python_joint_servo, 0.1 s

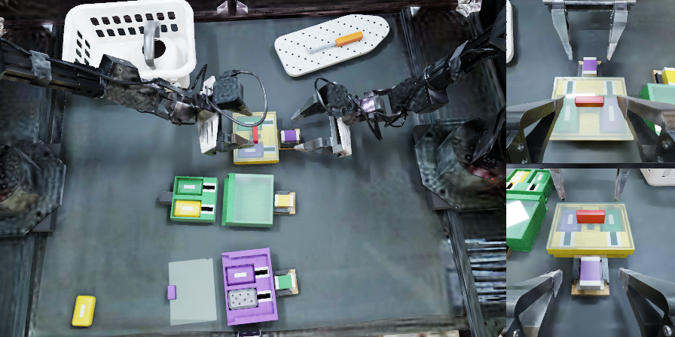R joints -29 9 66 -34 -46 10, 88 -123 40, 1 85 -53, 100 -1 0, 61. L joints 17 15 33 60 -15 -49, 88 -19 71, -2 -77 -63, -100 1 1, 61. Camera -279 -7 831, 34 -2 -94, -6 -100 0
right.servo_j([-0.513, 0.158, 1.147, -0.597, -0.807, 0.170])
right.gripper.move(0.061)
left.servo_j([0.292, 0.263, 0.579, 1.049, -0.270, -0.861])
left.gripper.move(0.061)

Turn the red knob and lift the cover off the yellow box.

right.gripper.move(0.062)
left.servo_j([0.292, 0.263, 0.578, 1.051, -0.270, -0.861])
left.gripper.move(0.062)
